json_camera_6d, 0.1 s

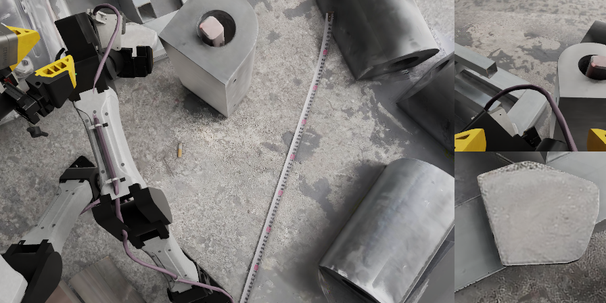R -243 -226 787, 3 -44 90, 100 4 -1, 93. L -248 -139 468, 53 -73 44, 82 57 -6, 57. Camera 915, 0 -11 -99
{"right": {"position": [-0.243, -0.226, 0.787], "rotation": [0.036, -0.895, -0.445, 0.999, 0.045, -0.009], "gripper": 0.093}, "left": {"position": [-0.248, -0.139, 0.468], "rotation": [0.207, -0.392, -0.896, 0.822, 0.566, -0.058], "gripper": 0.057}}

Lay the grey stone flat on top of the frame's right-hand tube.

{"right": {"position": [-0.253, -0.222, 0.740], "rotation": [0.049, -0.861, -0.506, 0.998, 0.055, 0.003], "gripper": 0.092}, "left": {"position": [-0.248, -0.139, 0.468], "rotation": [0.207, -0.391, -0.897, 0.822, 0.566, -0.057], "gripper": 0.057}}
